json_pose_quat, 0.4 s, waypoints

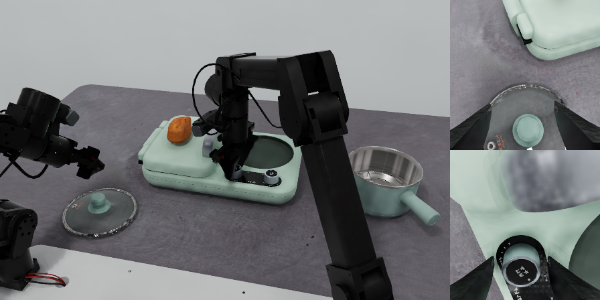R 333 -36 75, 0 -1 -100, 95 -30 0, 49. L 206 249 134, 70 -21 -69, -29 -96 -1, 58. Camera -416 -185 615, 82 19 -54, 22 -97 0
{"right": {"position": [0.333, -0.036, 0.075], "rotation": [0.003, 0.806, 0.592, -0.002], "gripper": 0.049}, "left": {"position": [0.206, 0.249, 0.134], "rotation": [0.056, 0.908, -0.136, 0.392], "gripper": 0.058}}

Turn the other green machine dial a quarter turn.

{"right": {"position": [0.312, -0.053, 0.142], "rotation": [-0.039, 0.831, 0.551, 0.073], "gripper": 0.050}}
